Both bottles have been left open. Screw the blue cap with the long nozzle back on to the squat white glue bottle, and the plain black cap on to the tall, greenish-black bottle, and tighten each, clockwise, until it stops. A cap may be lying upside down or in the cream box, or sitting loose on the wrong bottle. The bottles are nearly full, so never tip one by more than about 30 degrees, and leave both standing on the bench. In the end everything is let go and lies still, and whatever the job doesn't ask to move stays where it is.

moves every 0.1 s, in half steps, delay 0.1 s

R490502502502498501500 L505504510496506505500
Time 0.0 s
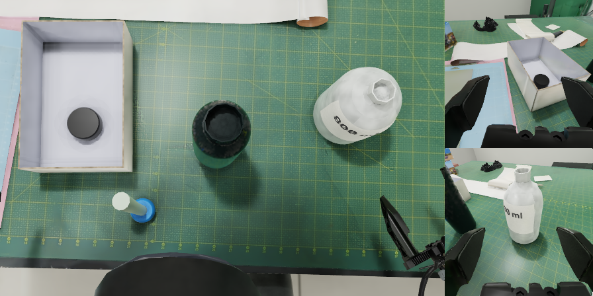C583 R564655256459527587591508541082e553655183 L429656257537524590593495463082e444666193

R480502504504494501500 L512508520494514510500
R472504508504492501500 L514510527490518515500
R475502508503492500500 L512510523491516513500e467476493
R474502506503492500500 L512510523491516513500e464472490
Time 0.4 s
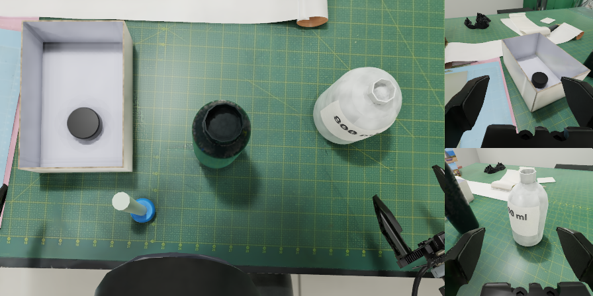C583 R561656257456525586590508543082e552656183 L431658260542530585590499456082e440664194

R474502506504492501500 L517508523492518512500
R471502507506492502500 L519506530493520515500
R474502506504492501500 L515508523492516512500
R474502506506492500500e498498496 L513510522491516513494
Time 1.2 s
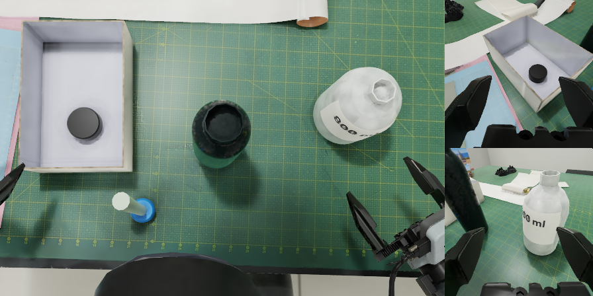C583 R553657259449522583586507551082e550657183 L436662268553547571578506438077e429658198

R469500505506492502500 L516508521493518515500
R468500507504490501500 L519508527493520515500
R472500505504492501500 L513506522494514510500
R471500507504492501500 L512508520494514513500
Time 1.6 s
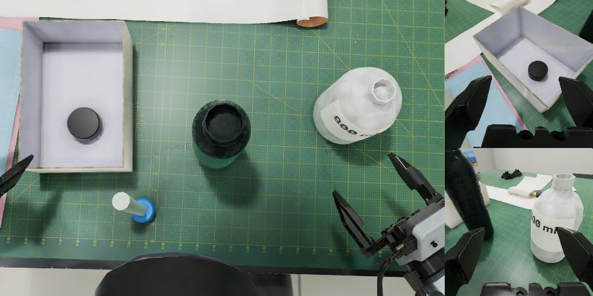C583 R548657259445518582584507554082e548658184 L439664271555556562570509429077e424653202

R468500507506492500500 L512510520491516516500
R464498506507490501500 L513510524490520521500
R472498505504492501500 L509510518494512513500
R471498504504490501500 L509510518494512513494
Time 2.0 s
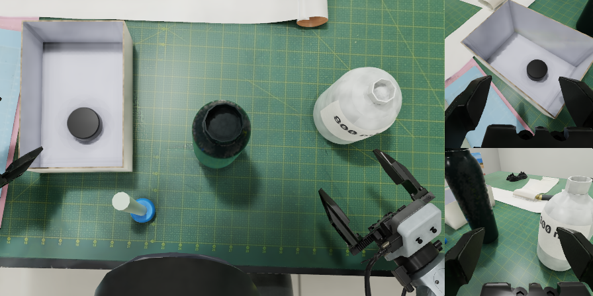C583 R543658260442516580581507558082e547659184 L442666274556564552562510422077e421649208

R466500506506490502500 L512508520494516516494
R462500504507490501500 L513506524492520522500
R459498505507488501500e497498497 L514512520490520521500
R458498503507488501500e501498498 L514514520490520521500
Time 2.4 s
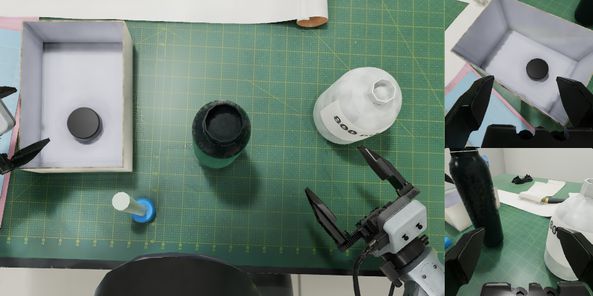C583 R539658261439513578579506561082e545660185 L445667278555572543552511415071e419645215

R458498503506488502500 L513514519490520521500
R469496503505492504500 L507510514494514513500
R470498501506492502500 L505510510493512515500
R466496503506492502500 L507508511494516516500
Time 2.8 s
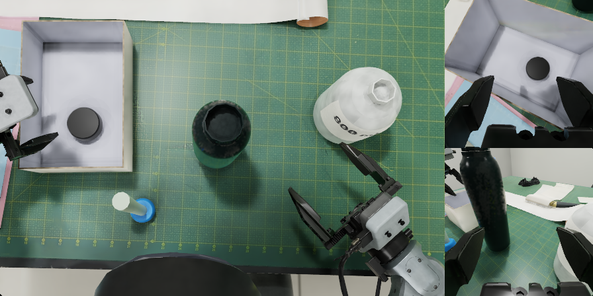C583 R534658261435511575576505565082e545660184 L448670280552579532541510409071e418641222

R461496503507490504500 L508508515493520520500
R469496503506492502500 L502508510496512515500
R470496501506492502500 L500510506494512516500
R469496503506490502500e504500501 L500508506494512516500
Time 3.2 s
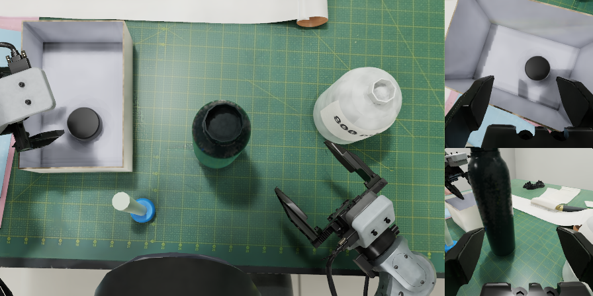C583 R529659262432508573573505568082e544661185 L450672281548585523531508405071e419639227

R466496503506490502500e504500501 L502506510496514517500
R467496501506490502500 L501508508494514516500e503480524
R470496501506492502500 L500508506496514515500e503480521
R473496501506494502500 L500506503495512512500
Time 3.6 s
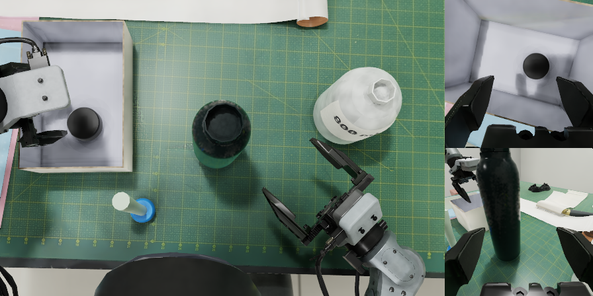C583 R525659262428506570570503571082e544661185 L451674282541590515522506403071e420637231

R476496501503494503500 L503506500497510510500
R476496501503494503500 L502500504499510510500
R477496499503494503500 L500500506501510508500
R477496499503494503500 L500500506501508508500
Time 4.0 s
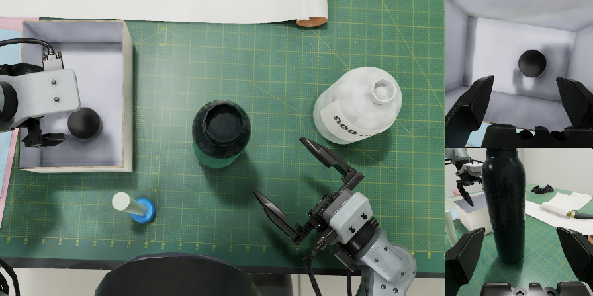C583 R522659262427505568568503573082e543661185 L452677280537593508515503401071e420636234

R482494500506494502500 L499496507502506507500e501482508
R482494500504494501500 L499496507502506507500e501480508
R482494500503496503500e506498500 L502498501500506506500
R480496499503496503500 L503500500499508504500
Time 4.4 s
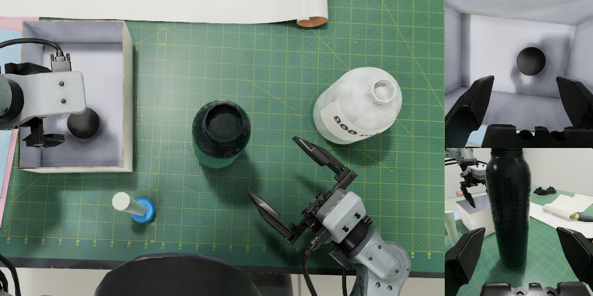C583 R520659262426504567567502574082e543661186 L451678280532595504510501401071e421634236

R480492499505494504500 L503496503502508504500
R480494499505494504500 L502494504502508504500
R482496500503494503500 L500496506503506505500
R482496500503494503500 L500496506502508507500
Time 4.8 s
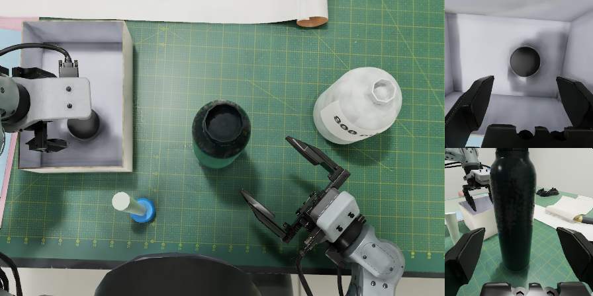C583 R517659262424503565566502576082e543661186 L452680278530595500506498400071e421634236

R482494500503496503500 L502496504502508507500e501482508
R482496500503496503500 L502496504502508507500e501480508
R486494498 L502494504503506503500
R488494498 L503496503
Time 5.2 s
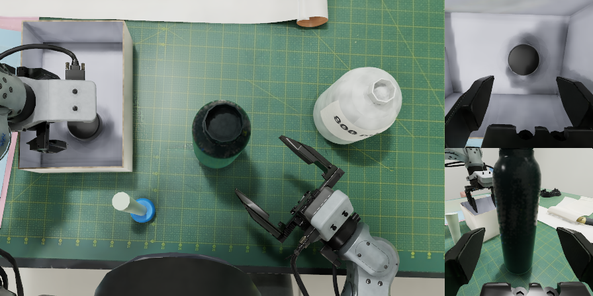C583 R516659262424502564564502576082e543662186 L452681277525597497502497400071e421632238

R491494498 L502490510
R490494499 L501488511
R491494498 L501488511
R493494499 L501488511
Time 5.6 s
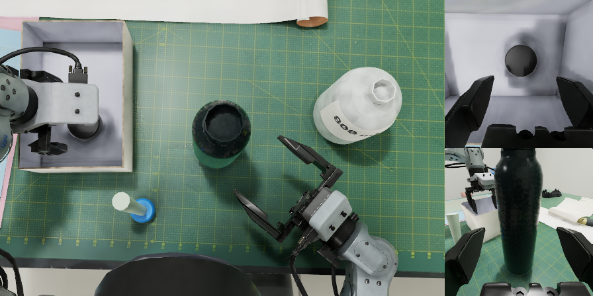C583 R515659262423502564564502577082e543662186 L452681277525597496500496400071e422632238

R494494500 L502488510
R496496499 L501490508
R497496500 L500494506
hold
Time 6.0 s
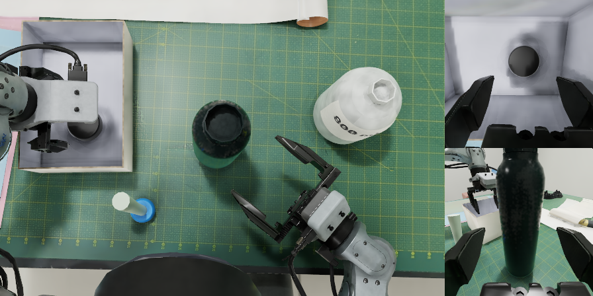C583 R515658262423501564564501577082e542662186 L452680278526597498500498400071e422632238

hold
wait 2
L502512501
L506524502
L509534502
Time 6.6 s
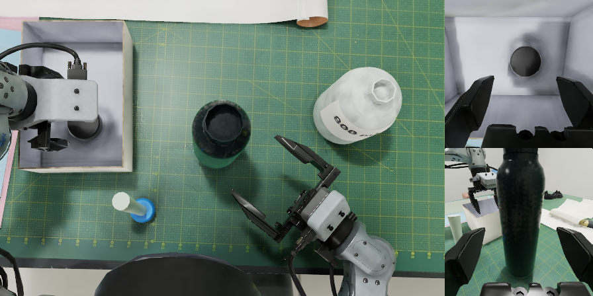C583 R514658262423501564564501577082e542662186 L453680279526596499500499400071e422632238

L507534498
L504534498
L505536497
L505538497
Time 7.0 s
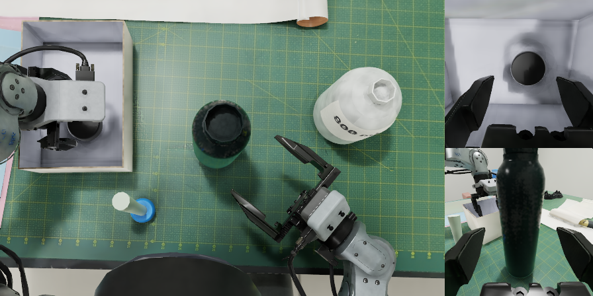C583 R514658262423501564564501577082e542662186 L454685279527596499501499400071e423635239

L503530497
L503530497
L504534495
L504526495
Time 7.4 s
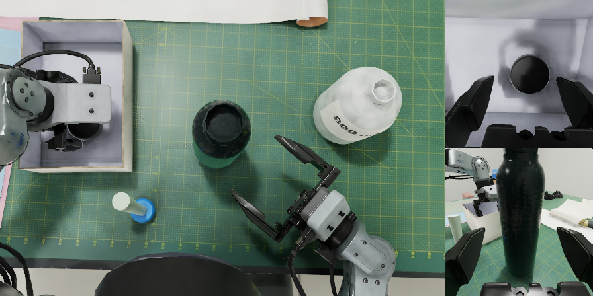C583 R514658262423501563563501577082e542662186 L455690279527596499501499400071e423637239

L504522495
L504520495
L502520494
L500518494
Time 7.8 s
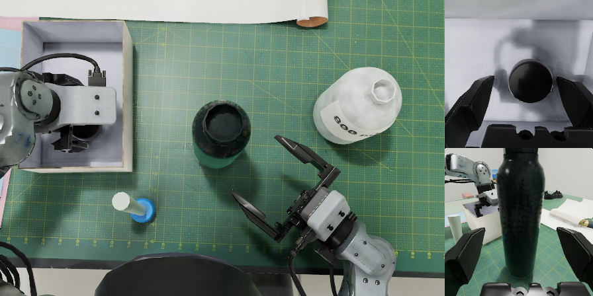C583 R514658262423501563563501577082e542662186 L456693279527596499501499400071e424639240

L501512496499500502460
L501510496499500502460
L500508494497502503460
L500508494497502503460
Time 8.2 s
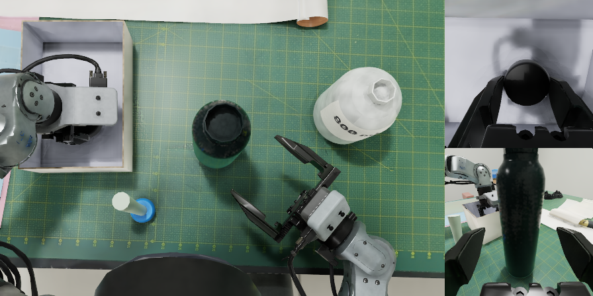C583 R514658262423501563563501577082e542662186 L456694279527596500501499400048e424639240

L500508494497500503460
L498508496499500502460
L500496494
L500482494
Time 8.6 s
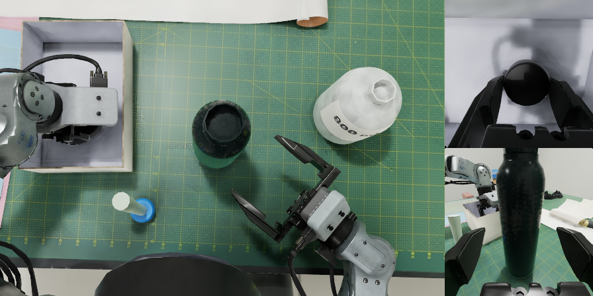C583 R514658262423501563563501577082e542662186 L456694279527596500501499400048e424639240

L500446494
L501412498
L506430500
L505468497
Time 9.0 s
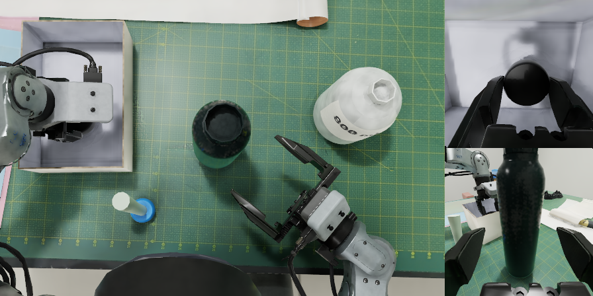C583 R514658262423501563563501577082e542662186 L456684279525597500501500400048e423635240

L504494495
L503496500
L503496500
L503496500
L503496500
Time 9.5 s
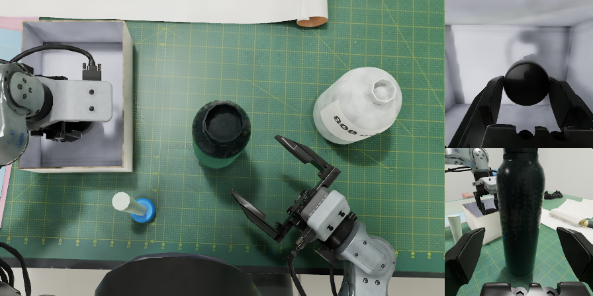C583 R514658262423501563563501577082e542662186 L456682279526597499500499400048e423634240

hold
hold
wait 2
R496500502 L503488503
R493500505 L507478504
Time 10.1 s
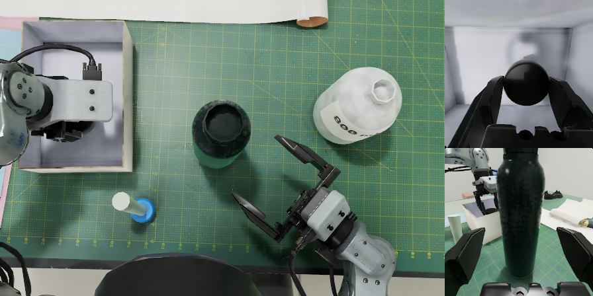C583 R514658262423501564564501577082e542662186 L456682279526597499500499400048e423634240

R490500505 L512472505
R489502507 L513472503497498500490
R489504507 L513472503
R489502507 L512474502
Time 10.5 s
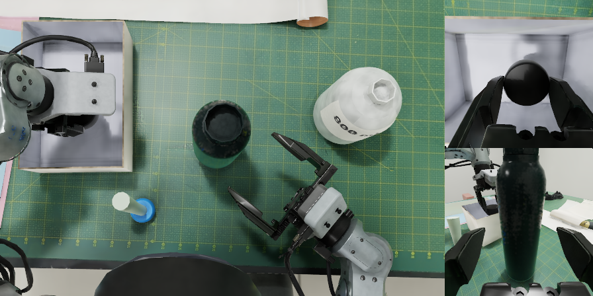C583 R513658263423501563563502577082e542662187 L458676280526596500501499400048e424632242

R489502507 L510476501e505474510
R492502504 L506486500e502474507
R492504504 L510492495494500498490
R492504506 L512492495494498498490
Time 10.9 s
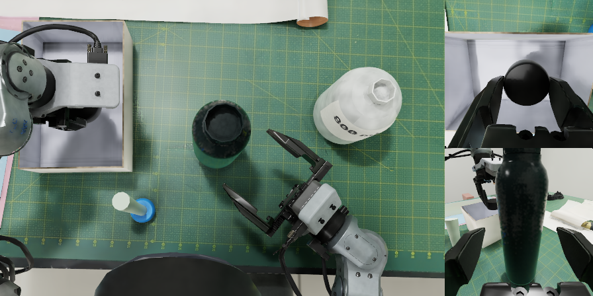C583 R512658264423501563563502577082e542663188 L460671281526596500501500400048e425628244

R489504509 L516480500
R489504509 L516476500
R489506509e508502506 L516476500
R488508508e508502506 L516476500e511472512
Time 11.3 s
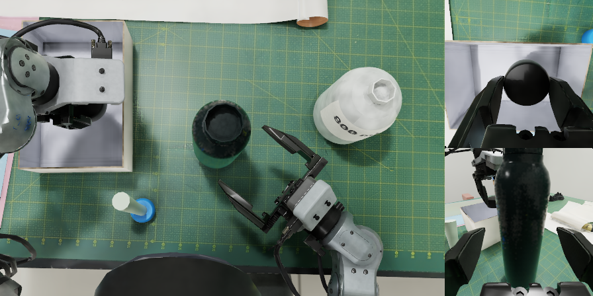C583 R510658265423500563563501577082e542664189 L463667281528596499502499400048e426626245

R490508505 L513482500497498500490e508470509
R492504506 L514488496494498500490
R492504506 L514490496493496499490
R491506508 L517482499
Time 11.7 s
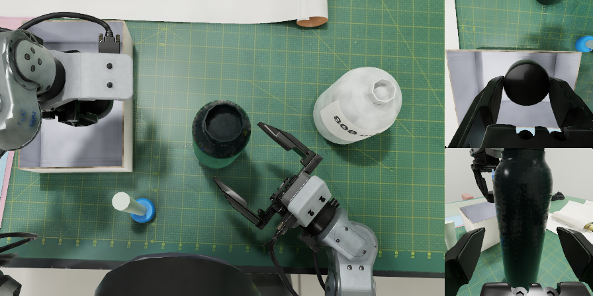C583 R509658266423500563563501577082e543664190 L466662282528596499501499400048e428622247

R491506508 L518480500
R491506508 L518478500
R492506506 L518478500e515470510
R492506506 L518478500e515466507
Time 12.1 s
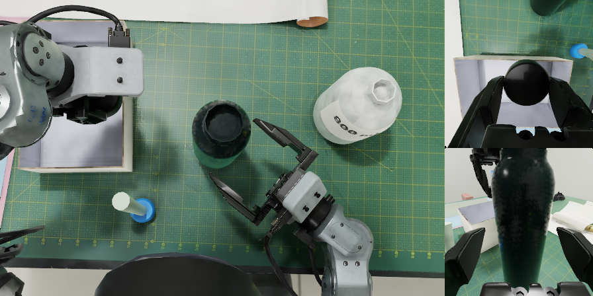C583 R508658267423501563563501577082e543664191 L469658282528596499502498400048e430619249

R492506506 L514488499
R492506506 L513492498494496500490
R492506506 L517484499
R491506508 L520478498
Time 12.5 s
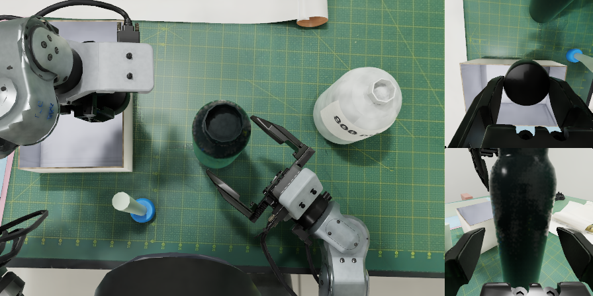C583 R507659268423501563563501577082e542665192 L472654281528596499502498400048e432615250

R489506507 L520478498
R490506505 L520478498e517470504
R490506505 L520476498500496500490e517466501
R491504508 L520480498
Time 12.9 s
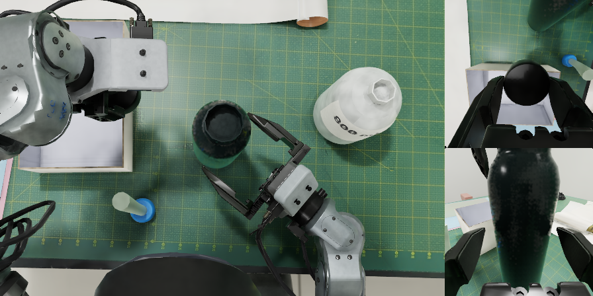C583 R505659269423501564564501577082e542665193 L476649281529596499502499400048e435611251

R492504506 L515490497
R492504506 L516486500
R493506505 L517480499
R492506506 L518476497
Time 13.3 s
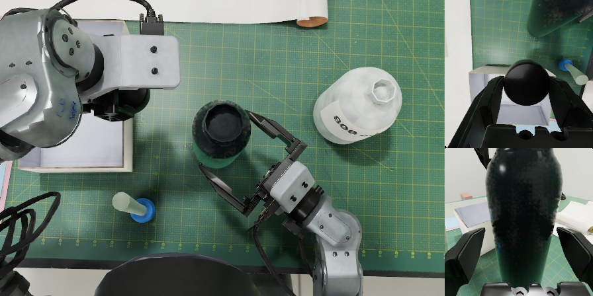C583 R504659270423501563563501577082e542666194 L479645281529596499504498400048e437607252

R492506506 L518476497e518470497
R490504505 L518476497500496500490e520468496
R490504505 L518480497
R490504505 L517486496
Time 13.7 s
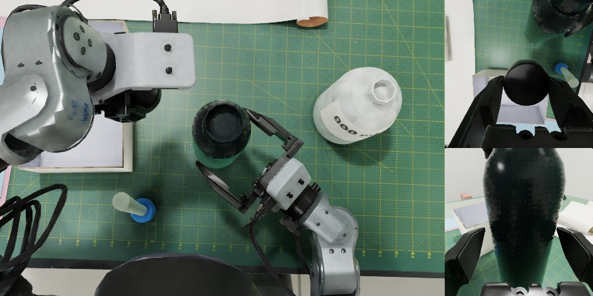C583 R503660271423501563563501577082e542666195 L483640279529596500504499400048e440603252

R492504506e508500506 L514484499
R495504503e507500504 L508490499
R493502502 L508490499
R493498502 L508490499e512476492
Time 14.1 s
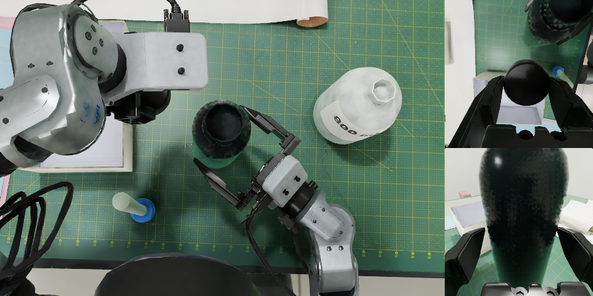C583 R503660272423502564564500577082e542666196 L485637279529596500505499400048e443600251

R493498502 L511486499502496501490e516474490
R493500502 L511490499
R493500502 L510496501
R493500502 L507494501
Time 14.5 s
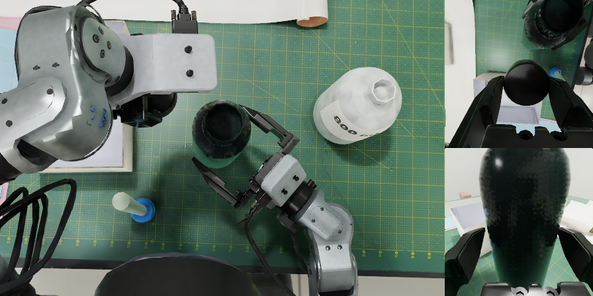C583 R502660272423502564564501577082e542666196 L487635278529596501505499400048e444597250

R496502502 L507492501
R496502502 L507492501
R496502502 L507492501
R495500503 L506492502e511482491
